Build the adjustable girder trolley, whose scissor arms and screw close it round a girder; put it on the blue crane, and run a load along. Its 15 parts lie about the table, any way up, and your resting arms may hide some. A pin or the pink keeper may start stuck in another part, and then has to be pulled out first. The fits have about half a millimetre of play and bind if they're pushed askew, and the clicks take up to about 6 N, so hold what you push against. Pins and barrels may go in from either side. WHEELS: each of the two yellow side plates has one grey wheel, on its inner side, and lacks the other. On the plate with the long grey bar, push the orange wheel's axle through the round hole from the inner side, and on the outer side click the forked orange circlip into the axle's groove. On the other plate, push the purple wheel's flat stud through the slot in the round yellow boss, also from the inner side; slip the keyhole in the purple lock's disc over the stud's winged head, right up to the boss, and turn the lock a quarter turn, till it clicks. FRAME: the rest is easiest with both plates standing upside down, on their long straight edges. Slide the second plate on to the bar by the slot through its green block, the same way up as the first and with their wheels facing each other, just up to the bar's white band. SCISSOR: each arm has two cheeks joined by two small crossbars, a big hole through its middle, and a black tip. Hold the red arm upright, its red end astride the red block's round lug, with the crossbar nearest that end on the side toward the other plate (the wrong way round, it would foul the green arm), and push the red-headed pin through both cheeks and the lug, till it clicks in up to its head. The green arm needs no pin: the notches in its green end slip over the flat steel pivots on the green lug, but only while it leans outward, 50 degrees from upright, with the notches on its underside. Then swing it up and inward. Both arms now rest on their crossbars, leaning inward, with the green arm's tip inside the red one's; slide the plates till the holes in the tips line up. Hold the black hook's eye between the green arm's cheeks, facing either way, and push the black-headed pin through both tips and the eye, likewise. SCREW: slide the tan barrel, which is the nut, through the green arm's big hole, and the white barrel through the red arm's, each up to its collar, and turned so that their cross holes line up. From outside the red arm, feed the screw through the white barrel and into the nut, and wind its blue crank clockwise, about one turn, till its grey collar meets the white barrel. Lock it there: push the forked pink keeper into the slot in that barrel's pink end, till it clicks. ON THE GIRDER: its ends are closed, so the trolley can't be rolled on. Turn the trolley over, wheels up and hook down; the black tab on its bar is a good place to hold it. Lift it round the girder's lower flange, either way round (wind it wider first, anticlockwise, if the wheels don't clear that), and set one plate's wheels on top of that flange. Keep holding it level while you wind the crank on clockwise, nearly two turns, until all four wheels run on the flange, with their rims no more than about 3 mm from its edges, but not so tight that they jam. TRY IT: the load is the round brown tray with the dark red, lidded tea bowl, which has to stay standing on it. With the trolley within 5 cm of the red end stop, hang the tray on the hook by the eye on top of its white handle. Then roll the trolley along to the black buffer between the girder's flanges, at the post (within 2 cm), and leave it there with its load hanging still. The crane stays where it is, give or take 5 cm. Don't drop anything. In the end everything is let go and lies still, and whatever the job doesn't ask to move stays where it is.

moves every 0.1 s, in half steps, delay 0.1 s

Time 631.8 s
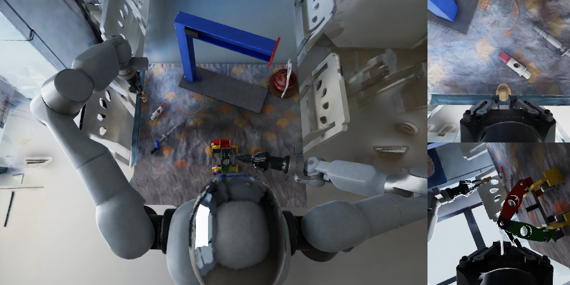C572 R513766323402512518504592461004e640692276 L416779397502600500500500400017e404649324

R498496504520492495500 L516462453500500492490
R498496506522492495500 L520452449500500490490
R498496508514496497500 L514474465500500492490e466486467
R498498506514496497500 L514476461500500492490e460492462
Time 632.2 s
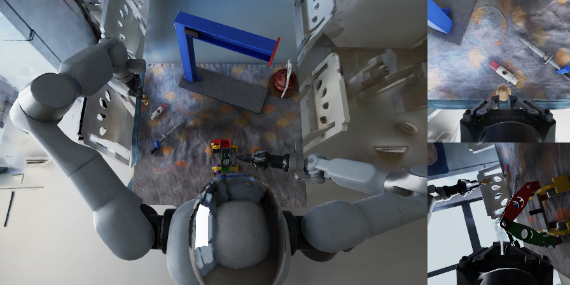C572 R513766323402513515508596473004e640691277 L419772389508600501500501400017e398643317

R498498504520492495500 L524464451499500486490
R498496506522492495500 L532454447499502484490
R498496506514496497500 L520474465500502490490
R498498504514494497500 L520478461499500488490
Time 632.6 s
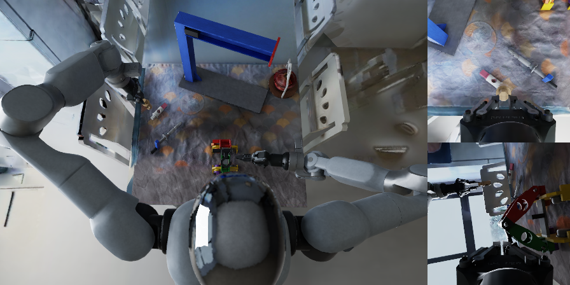C572 R513766323402514512512598485004e640691277 L423765381517599501500501400017e389640307

R498498504520492495500 L524470449499500484490
R498498508524492495500 L529462443499500480490
R498496506514494497500 L520478463499500488490
R498498506514494497500 L520482461501500486490e462518454
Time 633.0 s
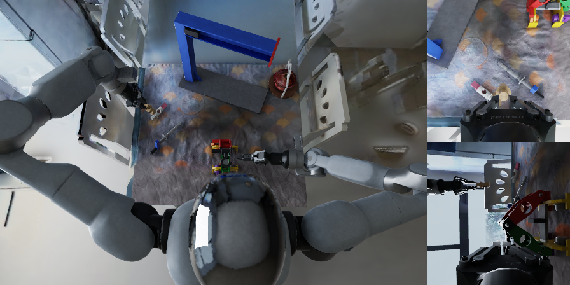C572 R513766323402516508516599498004e640691278 L428759372527596500500501400017e382640297

R498498504520492495500 L530476447501500478490e447530436
R498498506522492495500 L535472440499500476490
R498498506524492495500 L539476440501502474490
R498500506526490495500 L541480438501500472490
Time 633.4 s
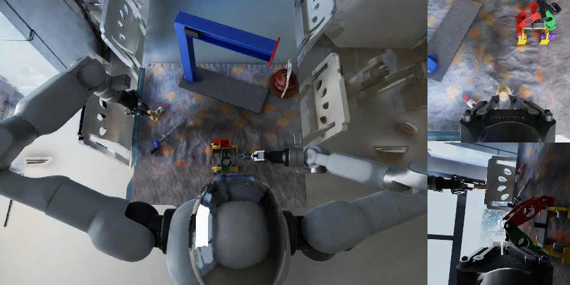C572 R513766323402519505519597512004e640691279 L434754362541591501500501400017e373646286

R498498506522492497500 L532486445499500476490
R498498506524492497500 L536488448501502474490e461574436
R498500504528488495500 L542490444501500470490e459602424
R496498506520492495500 L534492456499500476490
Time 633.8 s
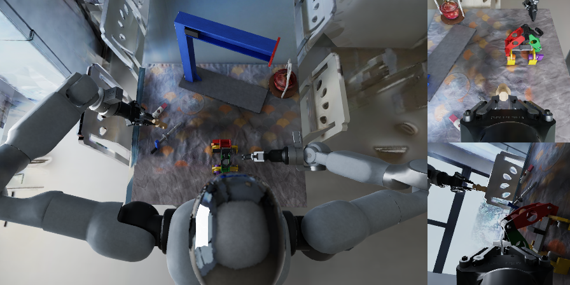C572 R513767323402522501521593531004e639690280 L441751351558581502500502400017e365659272

R496498508522492495500 L536496458501500476490
R496500502530488495500 L542498450503500468490
R496494504520492497500 L536502458499500476490
R496496504520492495500 L539500468501500476490e506578458
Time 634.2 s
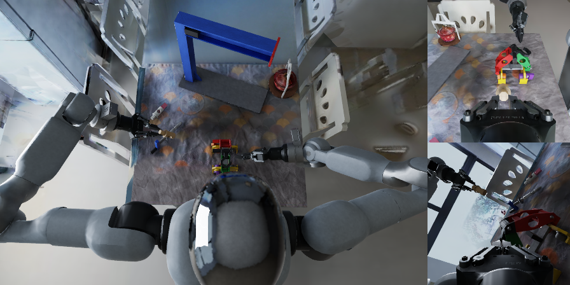C572 R512768324403526499522585547004e639690281 L448751341572569501501501400017e361683258

R496500502530488493500 L544504460503502470490e512576447
R496496504520492497500 L530512465499500478490
R496496504518492497500 L531512471501500478490
R496502502528488495500 L544516462503500470490e509528468
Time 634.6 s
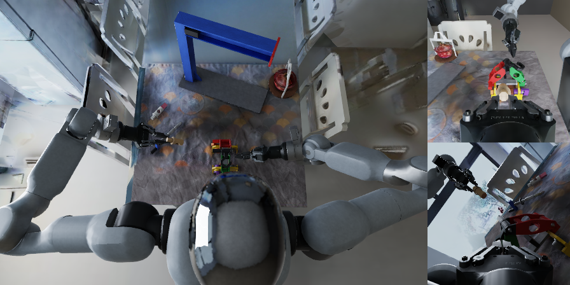C572 R512769324405530496522576561004e639689282 L455752335583555502501502400017e363697250

R496498504520494497500e502506496 L535520466497500478490e503506482
R494496502518494497500e502506494 L533524472497500480490
R498502500526490495500 L545528472501500472490
R496498502520492497500 L537528472499498478490
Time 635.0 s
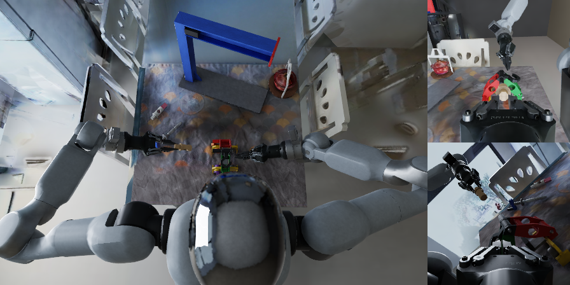C572 R512770324406534496520564574004e639689281 L463756328592539502501503400017e364702246

R496498504518492497500 L535530482499498480490e516542491
R496500504522490495500 L543538480501500476490e532572489
R494498504522492497500 L545544476499500476490
R494498502522492497500 L543544486499500478490
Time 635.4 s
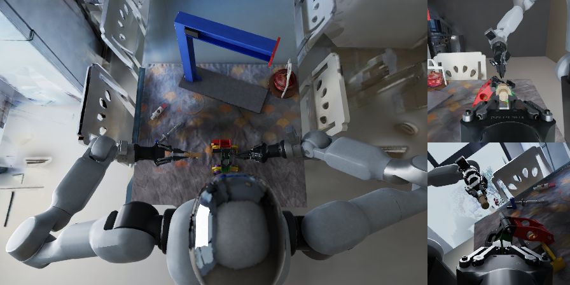C572 R512771324408538495517552584004e639689282 L472763323597523502501503400017e370715242

R496500500522490495500 L546550492499500480490e567602481
R496498502522490497500 L548554492499498480490e581606478
R496496502514494499500 L528530499499498486490
R496498502512496497500 L522530503500498492490
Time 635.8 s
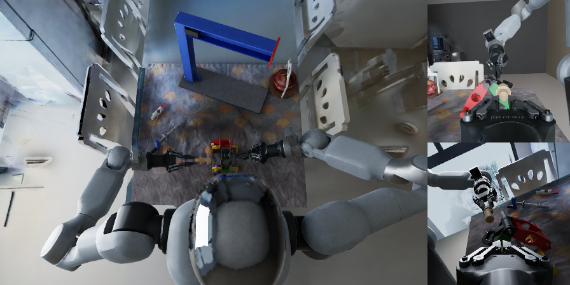C572 R512772324409542495513539591004e639688282 L480772321599510502502503400017e381732239

R496500502514494497500 L526532507502498494490e552552498
R496498500514494499500 L532536499498500492490e560556493
R496500502512496497500e502508494 L522524507500500492490
R496498500508496498500 L516522507
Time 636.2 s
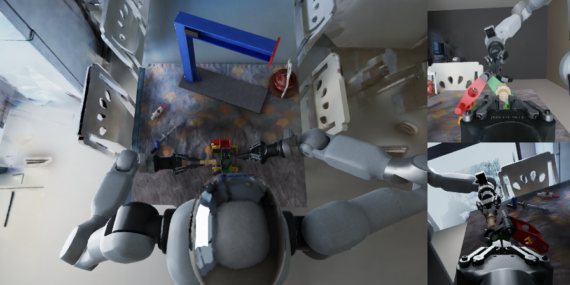C572 R512772325411545496510529595004e639688282 L486779321600504502502503400017e391742238

R496496500506498500500 L514520501500500496490
L510512500e530522495
R496504500516494497500 L506504500e526518491
R496510502530488495500 L502498504
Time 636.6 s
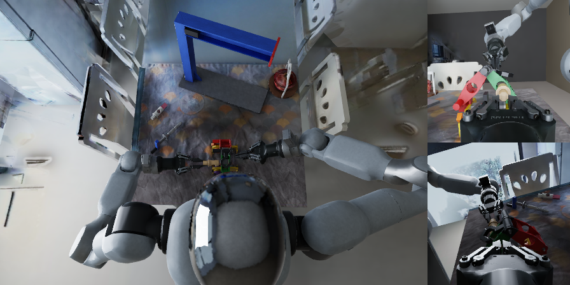C572 R512773325411546496509524597004e639689281 L488782321600502502502503400016e396746239

R494508500528488495500
R494508498522490495500
R494508498522490497500
R496502498512494499500
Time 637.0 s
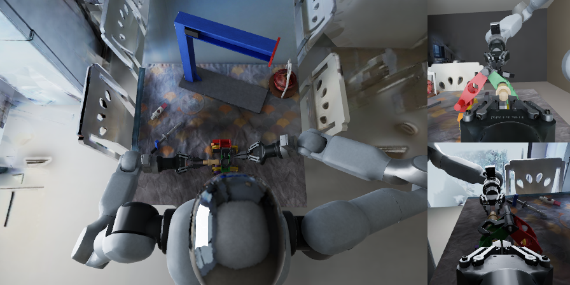C572 R512776325414551499501504600004e639689282 L488782321600502502502503400016e397747238

R496498498
R496498498
R496498498
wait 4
R492498500 L506498502498502500490
R486498501 L510498504496504498490
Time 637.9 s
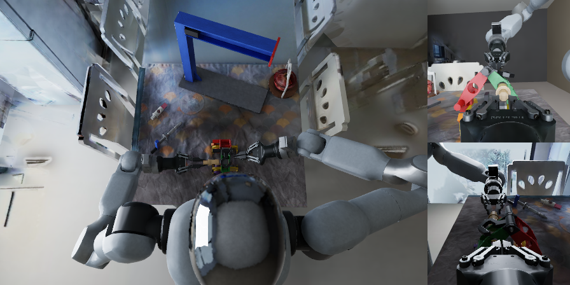C572 R511776325414551499500501600004e639689282 L488782321600502502502502400016e397747238

R488498501 L508498504
R494498500 L504500502
R496500502
R496500502 L504500502
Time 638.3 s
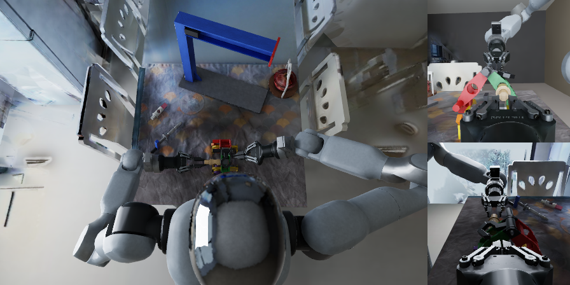C572 R509776325414551499500502600004e638689283 L489782322600501501501501400016e398748240

L504500502e510506496
L504500502e512506495
L502498504
L504500502
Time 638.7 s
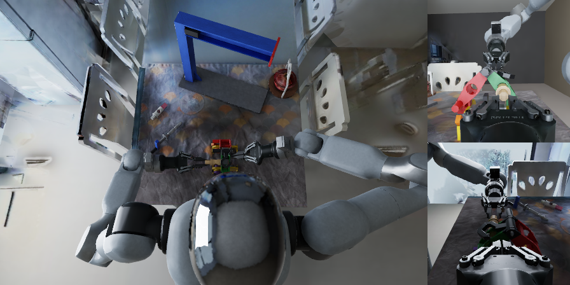C572 R509776325414551499500501600004e638689284 L490782321600501500500501400016e399748239

L506498502
L506498502
L506498502
L506500500
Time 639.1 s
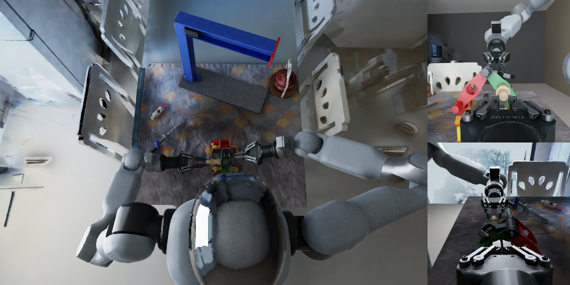C572 R509776325414551499500501600004e638689284 L491782322600501501501501400016e400749239

L508500500
L508500502
L508498502
L508498502
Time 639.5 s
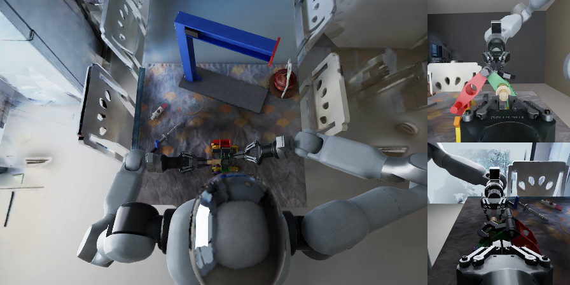C572 R509776325414551499500501600004e638689284 L492782322600501501501501400016e400749239

L506498500
L502498502
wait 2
L510500502
L518500501
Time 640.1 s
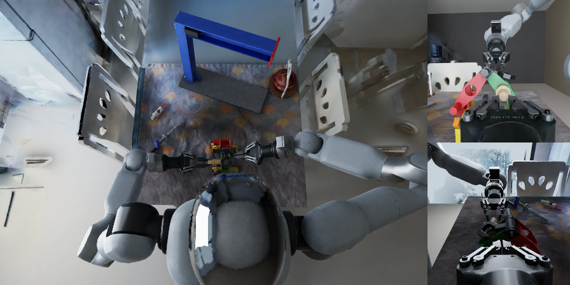C572 R509776325414551499500501600004e638689284 L493782322600501501501501400016e400749239

L522498499
L520498499
L514498501e520512497
L512498501e522512497
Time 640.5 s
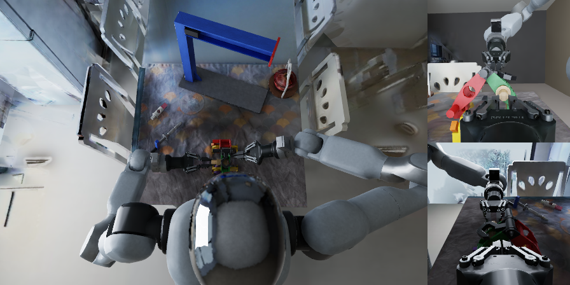C572 R509776325414551499500501600004e638689284 L497782321600501501500501400016e402750239

L512498501
L512498501
L512498501
L514498499
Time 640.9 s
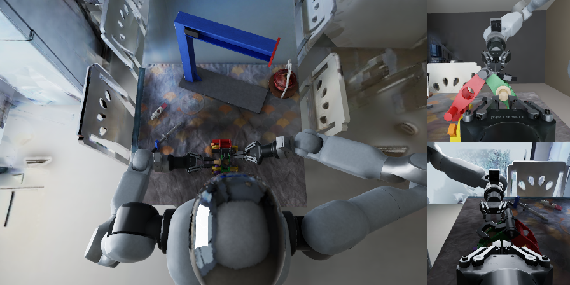C572 R509776325414551499500501600004e638689284 L499782321600501501501501400017e405752238

L508498502
hold
hold
hold
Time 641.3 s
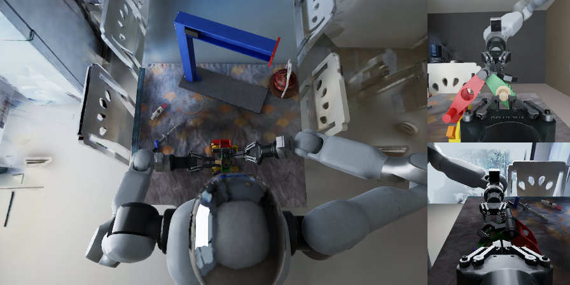C572 R509776325414551499500501600004e638689284 L501782321600501501500501400017e405752238

hold
L502500500500502500518
L500500500498502500518
L500500500498500500515
L500502498500500500505
hold
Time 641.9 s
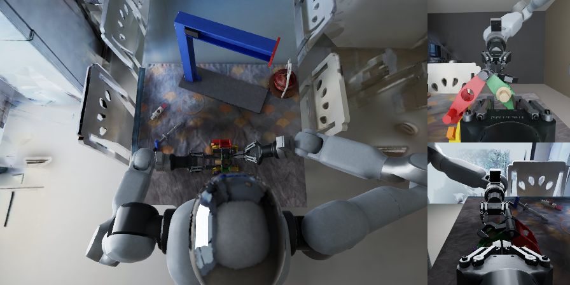C572 R509776325414551499500501600004e638689284 L501782322600501500500500400032e405752239

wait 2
L482502499
L470502499
L466504502
L474502501
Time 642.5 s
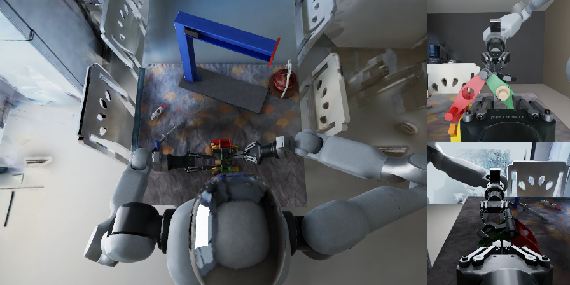C572 R509776325414551499500501600004e638689284 L497782321600501499499501400033e404751239

L478502501
L480500503
L482502501
L482502501
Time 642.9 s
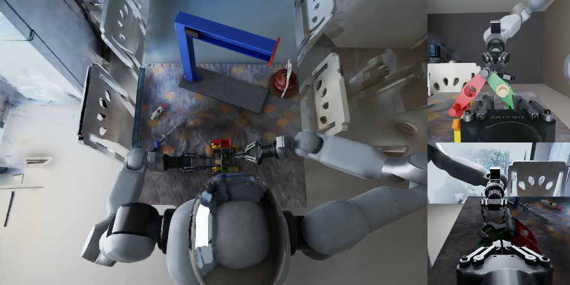C572 R509776325414551499500501600004e638689284 L494782321600501499499501400033e402751239

L482502501
L484500503
L492500500
L496500500
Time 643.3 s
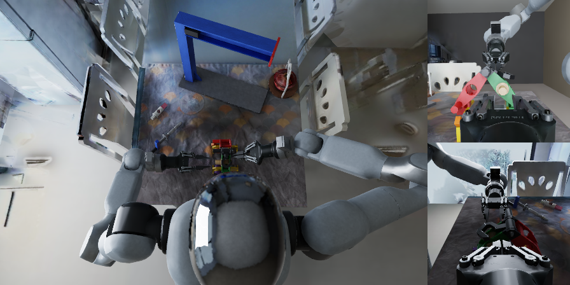C572 R509776325414551499500501600004e638689284 L491782322600501499499500400033e401749239

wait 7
L476476501511502512491
L452454502521502523491
L448442506529504527493
L458446500529508527500e418428504
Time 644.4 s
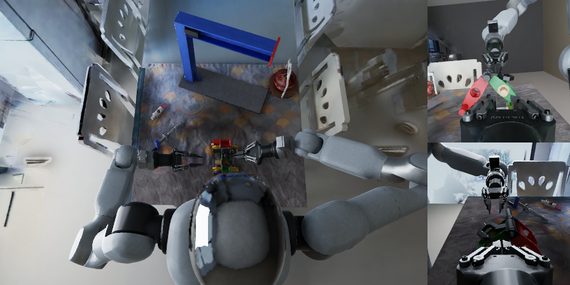C572 R509776325414551499500501600004e638689284 L484777322599512499498510401026e394744238

L462454504529506527500e414418510
L464458504527508527500
L468462501527508527500
L466462510527506527500e444422505
